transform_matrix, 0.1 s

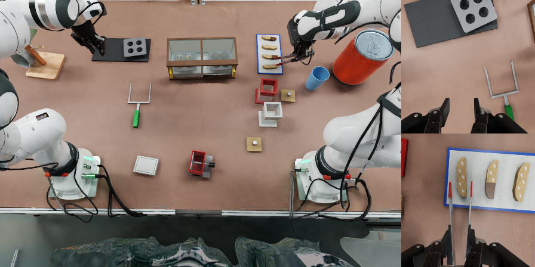R 533 -473 87, -1 8 -100, 100 6 -1, 34. L 427 416 241, 0 0 -100, -25 -97 0, 41. Camera -234 -27 1034, 36 1 -93, 1 -100 -1
right matrix: -0.060 0.998 -0.011 0.533 0.995 0.061 0.076 -0.473 0.077 -0.006 -0.997 0.087; gripper: 0.034
left matrix: 0.968 -0.250 0.001 0.427 -0.250 -0.968 0.005 0.416 0.000 -0.005 -1.000 0.241; gripper: 0.041

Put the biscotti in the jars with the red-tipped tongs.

right matrix: -0.061 0.998 -0.007 0.531 0.996 0.061 0.072 -0.474 0.072 -0.003 -0.997 0.091; gripper: 0.033
left matrix: 0.968 -0.250 0.001 0.427 -0.250 -0.968 0.005 0.416 -0.001 -0.005 -1.000 0.241; gripper: 0.040
